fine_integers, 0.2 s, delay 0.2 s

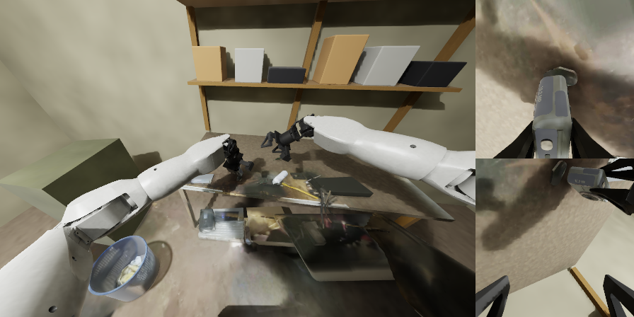R 723 -98 217, 34 59 -73, -21 81 55, 84. L 696 67 103, 32 -18 -93, -81 46 -37, 30. Base. Camera 154 61 595, 79 0 -61, 0 -100 0
72268,-9797,21702,-1386,26021,8545,8404,69612,6706,10273,-14635,25123,-4745,3006,0,0,0

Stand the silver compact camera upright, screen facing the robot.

72216,-9816,21478,-1396,26030,8547,8472,69448,8593,9867,-17746,23923,-2335,1960,-8,7,-3
